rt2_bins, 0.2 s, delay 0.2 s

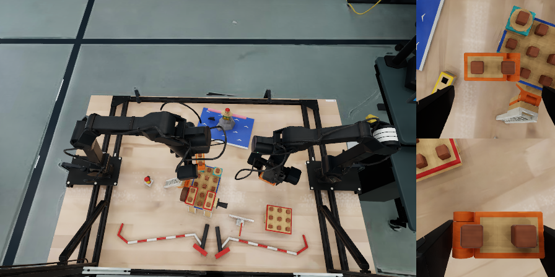R -37 -206 110, -33 12 -94, 45 89 -4, 63. L -7 75 233, 4 -26 -96, -99 -10 -1, 77. Camera -307 13 1034, 42 1 -91, 2 -100 0

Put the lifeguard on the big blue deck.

0 130 136 133 127 125 117 185 124 133 128 128 126 132 7
